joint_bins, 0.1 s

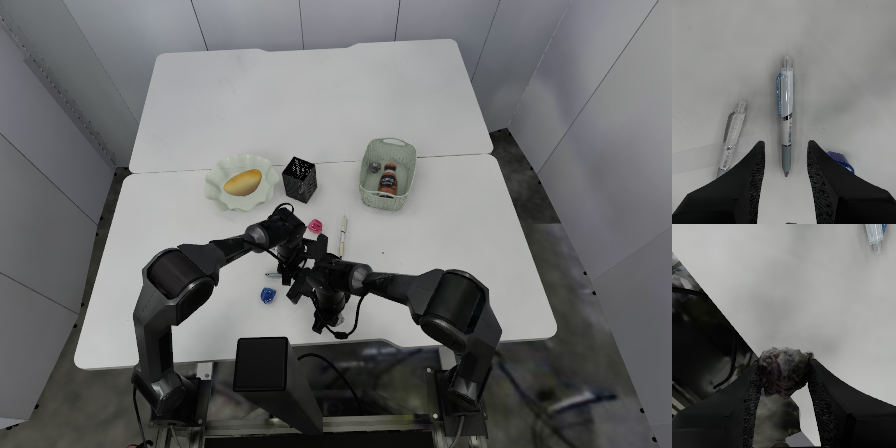R joints 58 105 -64 1 57 -4, 164 -37 75, -4 -4 -100, 87 -49 -2, 36. L joints -43 115 -79 6 59 49, 294 68 58, 2 8 -100, -100 8 -1, 33. Camera -124 -49 963, 52 0 -86, -2 -100 -1

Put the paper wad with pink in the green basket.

128 128 128 128 128 128 0 128 128 128 128 128 128 83
